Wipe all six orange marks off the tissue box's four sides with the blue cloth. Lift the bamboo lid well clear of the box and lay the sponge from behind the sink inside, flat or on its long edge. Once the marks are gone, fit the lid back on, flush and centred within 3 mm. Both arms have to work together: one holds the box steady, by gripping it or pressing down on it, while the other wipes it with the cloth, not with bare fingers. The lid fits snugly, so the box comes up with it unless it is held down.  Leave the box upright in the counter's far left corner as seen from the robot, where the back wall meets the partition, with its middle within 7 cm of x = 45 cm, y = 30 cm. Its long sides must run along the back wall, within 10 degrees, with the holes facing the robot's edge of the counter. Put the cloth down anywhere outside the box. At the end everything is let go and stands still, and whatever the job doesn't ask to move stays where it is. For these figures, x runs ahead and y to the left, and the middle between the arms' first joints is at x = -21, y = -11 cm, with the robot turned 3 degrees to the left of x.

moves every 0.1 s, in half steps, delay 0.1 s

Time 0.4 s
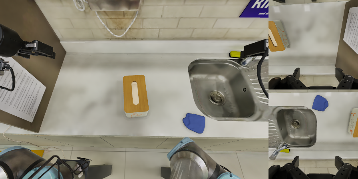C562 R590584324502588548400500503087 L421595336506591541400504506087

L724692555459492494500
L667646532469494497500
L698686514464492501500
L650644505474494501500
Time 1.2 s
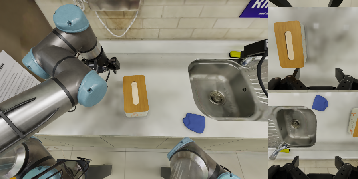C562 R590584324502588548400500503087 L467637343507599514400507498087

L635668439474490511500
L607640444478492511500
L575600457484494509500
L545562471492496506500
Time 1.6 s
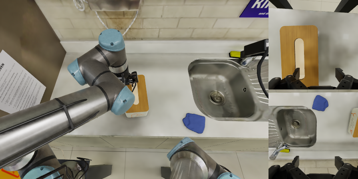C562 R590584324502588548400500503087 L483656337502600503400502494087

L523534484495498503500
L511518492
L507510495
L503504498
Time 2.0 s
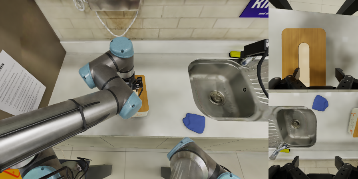C562 R590584324502588548400500503087 L487662335500600500400500492087

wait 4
R503506500500502503500
R507522503497508507500
R515548504494518516500
R523580506490530524500
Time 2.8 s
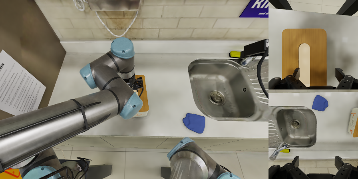C562 R590585324501588548400499505087 L488662334500600500400500492087

R532612507485542535500
R535644505482554544500
R536672499476566553500
R533698491473576558500
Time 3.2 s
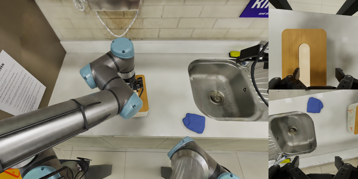C562 R593597325497590543403487520087 L488662334500600500400500492087

R526716482467586565500
R516730471464592567500
R503736459461598569500
R488738448456602570500
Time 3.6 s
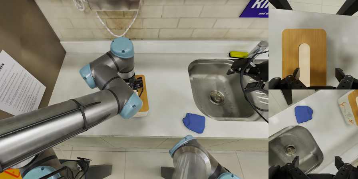C562 R597622323486593535422468554087 L488662334500600500400500492087

R471734437453604569500
R456724431451602569500
R440708425448600566500
R429690423449596563500
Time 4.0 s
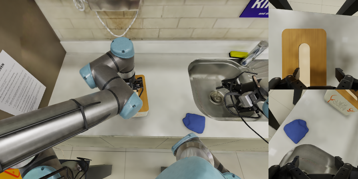C562 R594650317472592526462465586087 L488662334500600500400500492087

R420670424448590558500
R415648428451582552500
R417624434455572547500
R424602444460562540500
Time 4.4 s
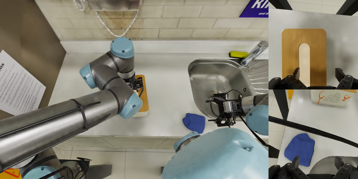C562 R586671308458589520505480598087 L488662334500600500400500492087

R433578454469550532500
R450554467477536523500
R468534479486522515500
R481520487491514509500
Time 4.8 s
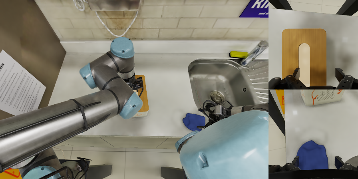C562 R578682302450585518528496596087 L488662334500600500400500492087

R491510494495506503500
R495504496
hold
hold
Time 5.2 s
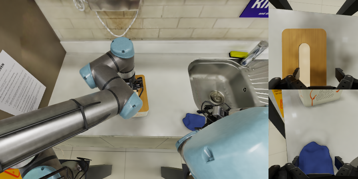C562 R576683301449584518532500595087 L488662334500600500400500492087

hold
hold
hold
R492504503 L497506500500500500480
R488508504 L497512500500500500480
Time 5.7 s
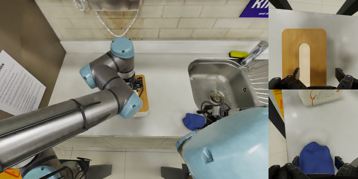C562 R576683301449584517532500595087 L488662334500600500400500492087

R482512505 L494516499500500500480
R483512504 L494516499
R483512504 L496516501500500500490
R483512504 L496518501
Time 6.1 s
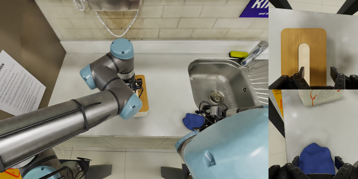C562 R574685301449584517532500595087 L487664334500600500400500492067

R483512504 L496518501
R483512504500498500500 L497520500
R486510505 L497518500
R488510504 L497518500
